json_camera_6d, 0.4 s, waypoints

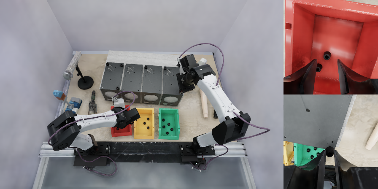R 227 -22 872, -7 13 99, 98 -15 9, 16. L -136 165 956, -22 -6 97, 96 -18 21, 37. Camera 970, 1 -47 -88
{"right": {"position": [0.227, -0.022, 0.872], "rotation": [-0.160, -0.980, 0.119, 0.985, -0.151, 0.087], "gripper": 0.016}, "left": {"position": [-0.136, 0.165, 0.956], "rotation": [-0.166, -0.981, -0.097, 0.961, -0.183, 0.207], "gripper": 0.037}}

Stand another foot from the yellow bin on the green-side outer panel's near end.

{"right": {"position": [0.228, -0.020, 0.878], "rotation": [-0.156, -0.981, 0.118, 0.986, -0.147, 0.085], "gripper": 0.011}, "left": {"position": [-0.134, 0.170, 0.968], "rotation": [-0.166, -0.982, -0.093, 0.961, -0.182, 0.206], "gripper": 0.038}}
